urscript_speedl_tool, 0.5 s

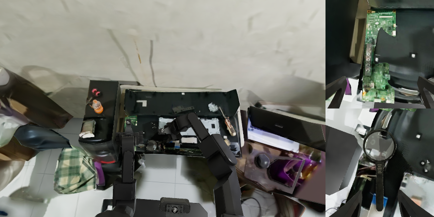R 29 1183 427, -47 87 -14, -30 -1 95, 50. L -180 1168 430, -9 85 52, 100 6 7, 99. Camera 1254, 1 89 46, 100 -1 0

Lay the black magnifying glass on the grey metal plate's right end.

speedl(in_tool([-0.006, -0.002, 0.098, 0.02, 0.01, -0.02]), a=5) # right
rq_move(126) # right
speedl(in_tool([-0.013, -0.004, 0.112, 0.00, -0.01, 0.00]), a=5) # left
rq_move(2) # left
